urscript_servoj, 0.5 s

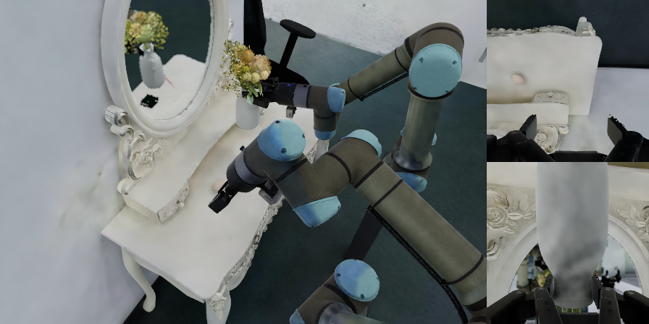R joints 98 -80 132 -224 -88 0, 566 -79 326, 97 18 -16, -18 98 0, 49. L joints 73 -127 113 -104 -83 -15, 370 369 407, 47 0 -88, -2 100 -1, 87. Camera 60 790 1158, 33 -55 -77, -85 -52 1
servoj([1.7151, -1.3956, 2.3102, -3.9045, -1.5360, 0.0031]) # right
rq_move(113) # right
servoj([1.2807, -2.2148, 1.9685, -1.8088, -1.4499, -0.2686]) # left
rq_move(1) # left

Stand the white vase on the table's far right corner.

servoj([1.6170, -1.4874, 2.3988, -3.9015, -1.4935, -0.0022]) # right
rq_move(184) # right
